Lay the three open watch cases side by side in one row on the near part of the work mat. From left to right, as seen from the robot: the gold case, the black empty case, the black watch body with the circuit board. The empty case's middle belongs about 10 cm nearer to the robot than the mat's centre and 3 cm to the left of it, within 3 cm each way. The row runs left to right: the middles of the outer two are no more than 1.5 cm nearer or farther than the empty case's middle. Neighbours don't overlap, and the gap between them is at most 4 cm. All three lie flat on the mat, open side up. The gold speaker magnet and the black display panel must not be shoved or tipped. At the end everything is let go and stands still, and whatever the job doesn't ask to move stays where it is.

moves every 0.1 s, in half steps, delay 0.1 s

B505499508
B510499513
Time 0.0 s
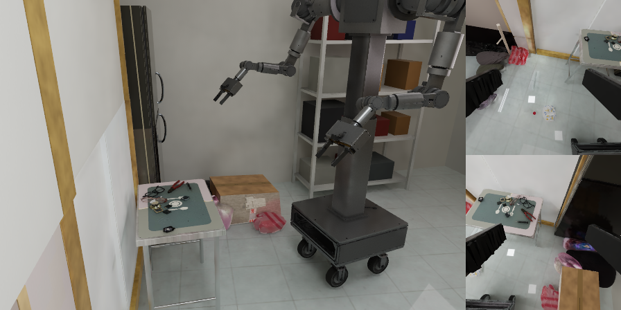C520 R474611806435571473459498591096e595567862 L591623575434570472463502593096e718570624 E500552

B514498517
B518498520
B519497522
B520497523
B520496523
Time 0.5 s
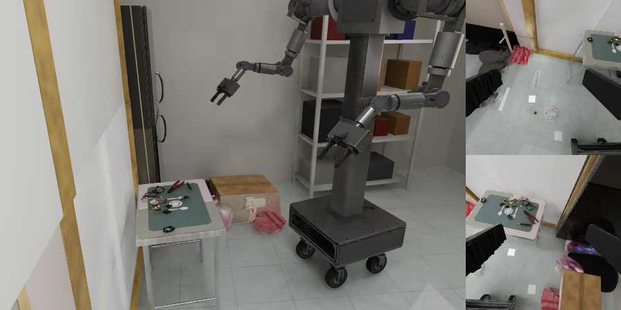C520 R469611796436571470456498590096e588567858 L593623570435569470459502591096e719570624 E500552

B520496523
B521496523
B521496523
B521496523
B520496523
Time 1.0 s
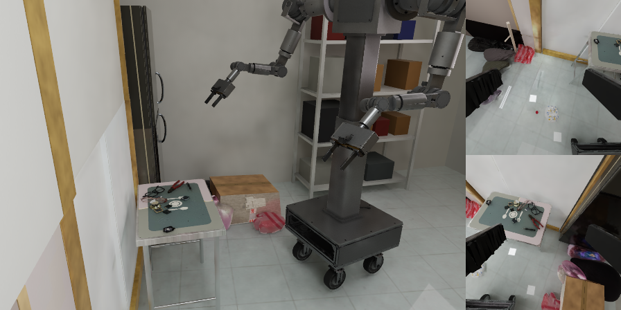C520 R462611785438571467452498588096e579567852 L596623565436569467455502589096e719570624 E500552

B520496523
B520496523
B520496523
B520496523
B520496523
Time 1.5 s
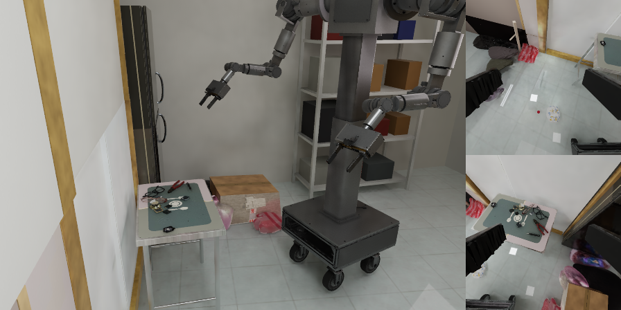C520 R455611773439571464448498585096e568567845 L600623559438569464451502587096e720570624 E500552

B520496523
B520496524
B520496524
B520496524
B520496523
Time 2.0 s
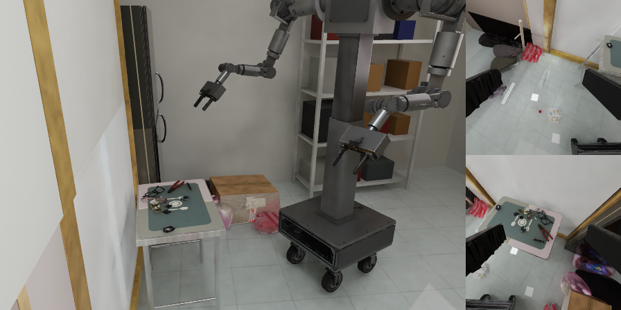C520 R448611758441571461443498582096e557567837 L604623553440569460446502584096e720570624 E500552

B520497523
B520497523
B520497523
B521497523
B521498523
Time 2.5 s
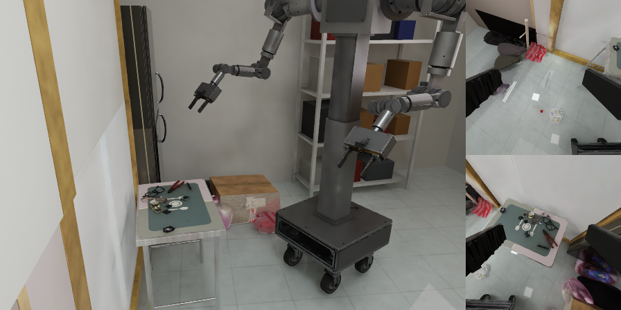C520 R443611746443571459440498580096e548567830 L608623548442569458443502582096e721570625 E500552

B521498523
B521499523
B521499523
B521499524
B521499523
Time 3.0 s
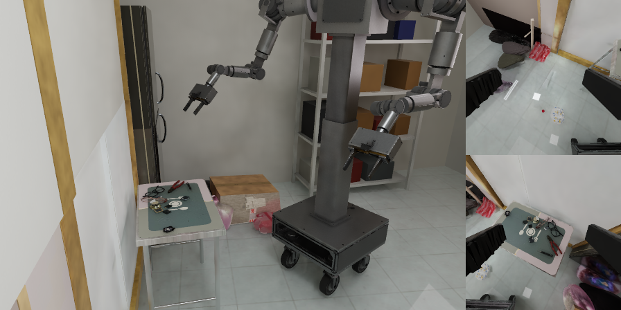C520 R437611732446571456436498577096e538567820 L613623543444569455438502579096e721570625 E500552

B521499523
B521499523
B520499524
B520499523
B520499523
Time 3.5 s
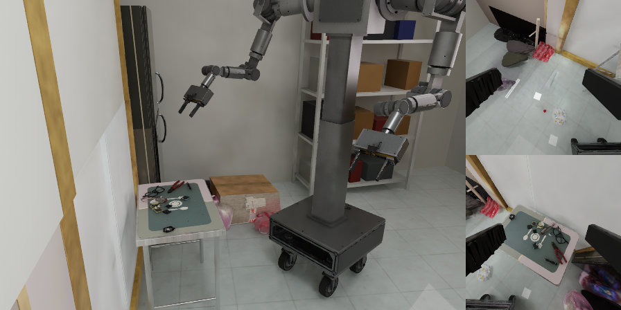C520 R433611719448571453432498574096e530567812 L617623538446569452435502576096e722570625 E500552

B521499523
B521499523
B521498523
B521498524
B521498524
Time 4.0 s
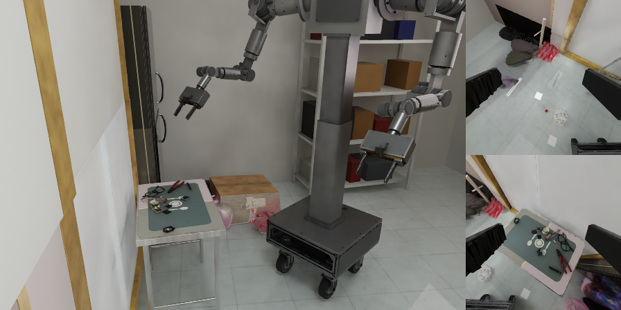C520 R429611704450571451428498570096e521567802 L623623533449569450431502572096e723570626 E500552

B521499524
B521499523
B521499523
B521499523
B521498523
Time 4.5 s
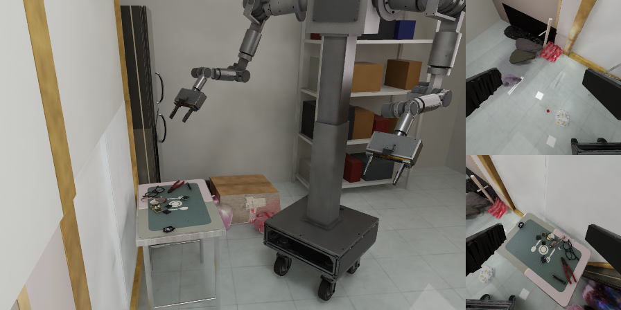C520 R426611689453571448425498566096e513567792 L628623528451569447427502569096e723570626 E500552

B521498523
B521498523
B521499523
B521499523
B521499523
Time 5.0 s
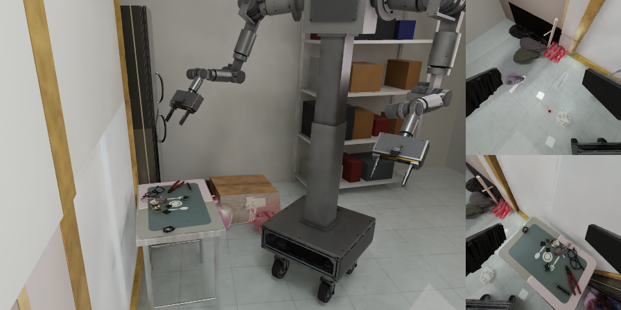C520 R424611676455571446422498563096e506567783 L633623525454569445424502565096e724570626 E500552

B521499523
B521498523
B521498524
B521498524
B521498524
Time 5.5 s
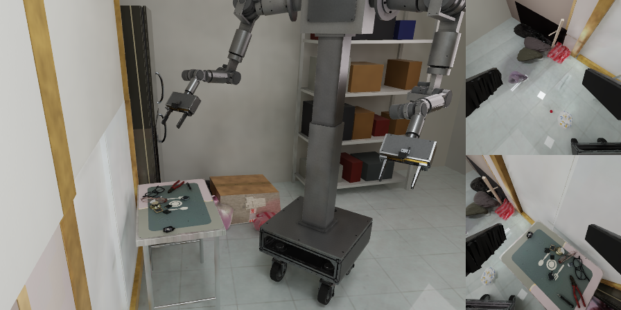C520 R423611662458571444419498559096e500567772 L639623521457569443421502562096e724570626 E500552

B521498523
B521499523
B521499523
B521499523
B521498523
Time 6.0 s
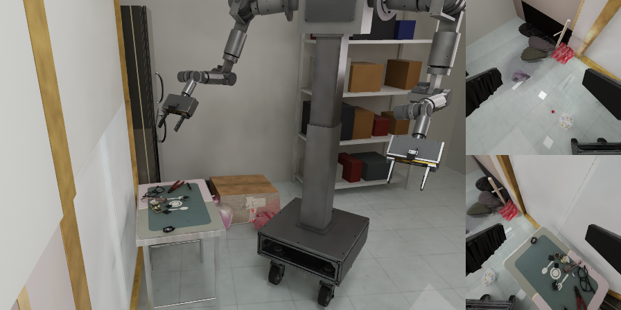C520 R422611646461571442416498554096e493567760 L645623517460569440418502557096e725570627 E500552

B521498523
B521498523
B521498523
B521498524
B521498523
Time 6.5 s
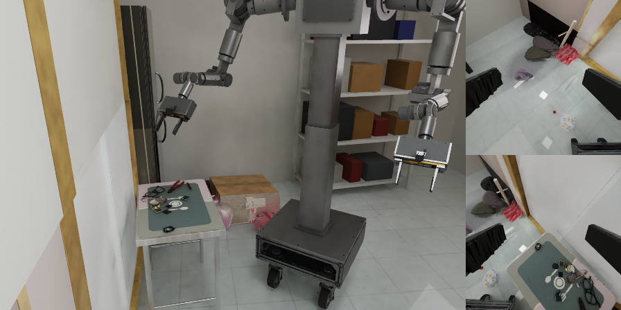C520 R422611633463571440414498551096e487567750 L650623514462569439416502554096e725570627 E500552

B521498524
B521498523
B521498523
B521498523
B521498523
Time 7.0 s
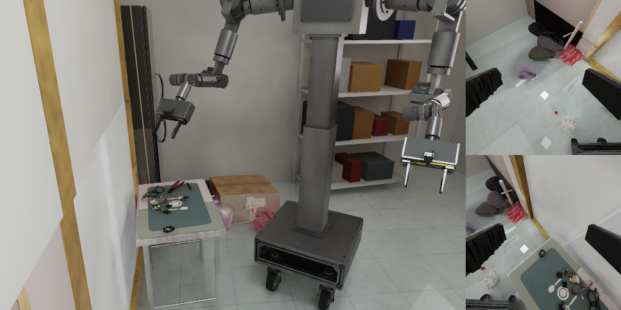C520 R422611618466571438411498546096e482567739 L657623510465569437413502549096e726570628 E500552

B521498524
B521498524
B521498523
B516499518
B511499512
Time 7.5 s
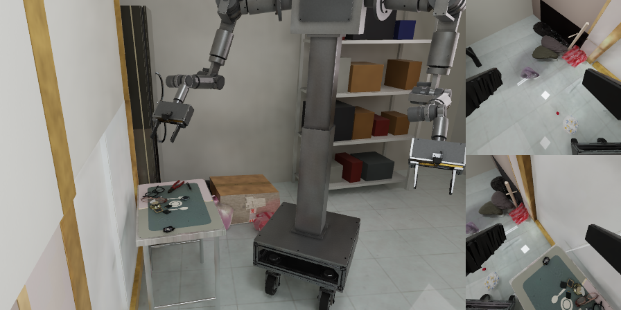C520 R424611604469571437409498542096e477567728 L663623508469569435411502545096e726570628 E500552

B507500507
hold
hold
hold
hold
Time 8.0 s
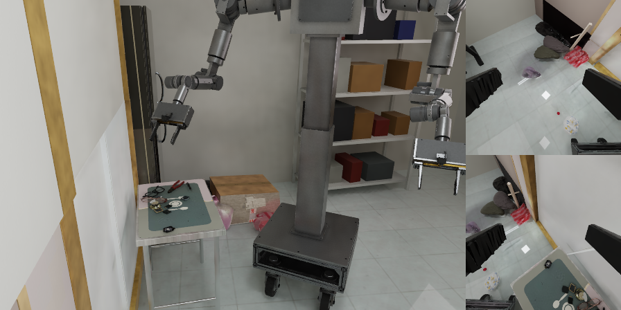C520 R425611599471571436408498540096e476567723 L666623507470569435410502543096e727570629 E500552

hold
R495512504503498501500e498500501
R485542520512496501500e492498502
R471578542521492503500e484498503
R461608563529488506500e478496504
R456632585537484503500e473494504
R457644606540480501500e469494504
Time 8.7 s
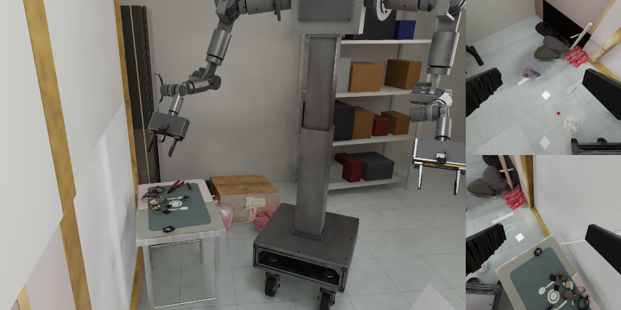C520 R418632610473582449406489531096e472566724 L666623507470569435410502543096e727570629 E500552

R461646624541478498500e466492507
R470644640544476495500e463490506
R481632648540476492500e465490505
R491616650536476488500e467490509
R502598645533478485500e468490506
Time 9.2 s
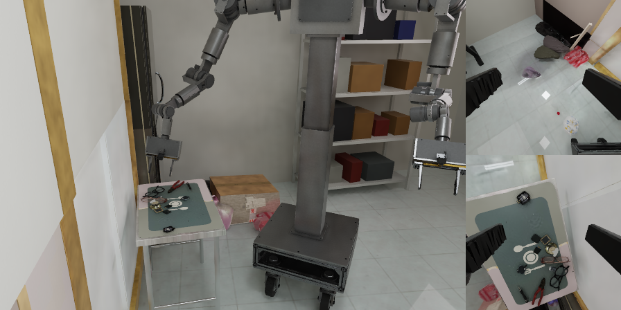C520 R411674652488598483401488500096e462564725 L666623507470569435410502543096e727570629 E500552

R509576628526480485500e472490506
R515558608520482486500e477492507
R513540580515488489500e485494505
R508520545508494494500e490496502
R502506514e497500504
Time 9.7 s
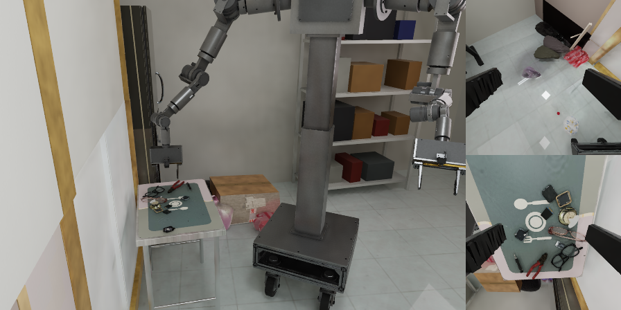C520 R414688677500600499401500485096e456562726 L666623507470569435410502543096e727570629 E500552

hold
hold
hold
hold
R496510495500496500460
R490520493500492500460
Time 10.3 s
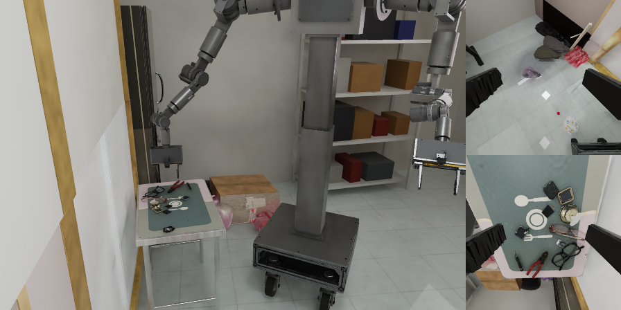C520 R414689678500600500401500484083e455561725 L665623507470569435410502544096e727570629 E500552

R489522490500492500482
R489522490500492500493
R490520487500490500500
R490520487500490500500
R487518486500492500500
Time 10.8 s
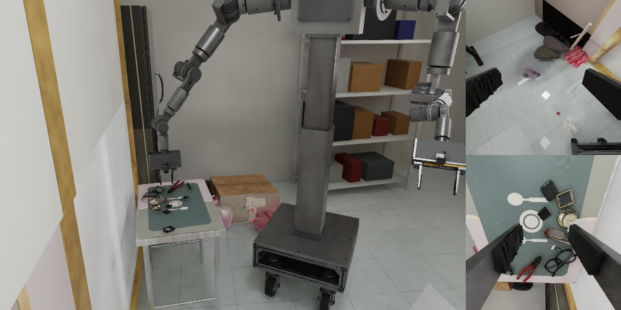C520 R410695675500600500403500474053e447556713 L666623507470570435410501543096e727571628 E500552

R488528493500492500500 L500504500
R493518494
R493518494500494500500
R489522492500490500500 L500490500
R489528490500492500500 L500494500
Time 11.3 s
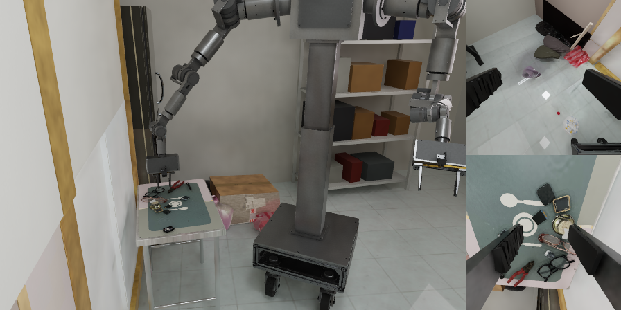C520 R408700674500600500405500468053e444560710 L666624507470570435410502543096e728577628 E500552

R489528490500492500500 L500492500
R489528490500490500500 L500490500
R489528492500490500500 L500488500
R489526492500492500500 L501488502
R489526490500492500500 L499488503
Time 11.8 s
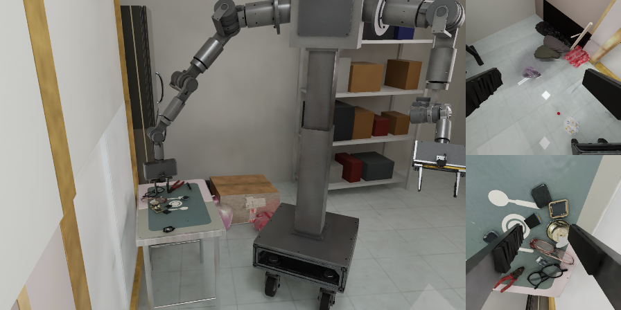C520 R405707671500600500409500459053e442568709 L666625507470569435410502543096e728587626 E500552

R492518493 L498486501
R493518494500494500500 L500486500
R489522492500492500500 L501484502
R489528490500492500500 L501490502
R489526490500490500500 L500490500
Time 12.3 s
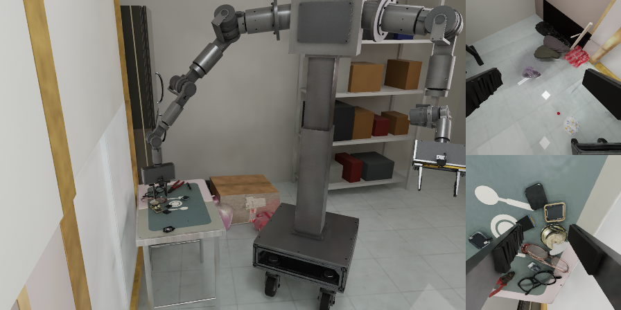C520 R403713669500600501412501452053e441574707 L666624507470570435410502543096e728594624 E500552

R489524492498492501500 L500490500
R490522493498494501500 L501488502
R491520495500494500500 L501486502
R493520494500494500500 L500488500
R493518494500494500500 L500488500
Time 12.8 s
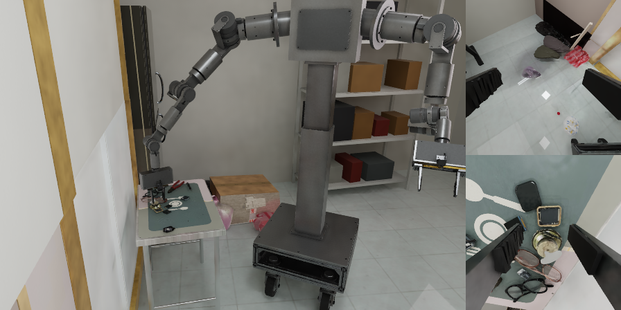C520 R400718667500600500416500446053e439580705 L666625507470569435410502543096e727601621 E500552

R493514494500494500500 L501488502
R496512495 L501490502
R496508497e497510495 L501488502
R499514498 L500492500
R498512501 L500494500
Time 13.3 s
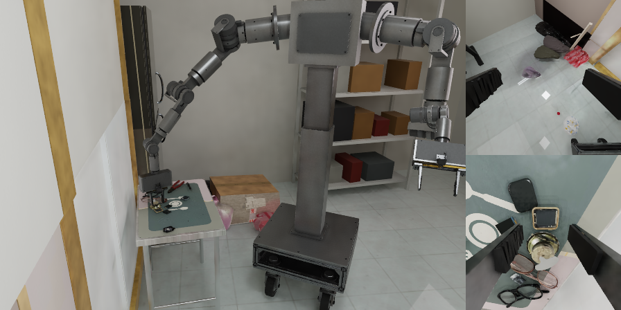C520 R399720666500600500417500444053e438581703 L666624507470569435410502543096e727604620 E500552

R500512500
R500510500 L500494500
R500510500
R500508500
R500508500
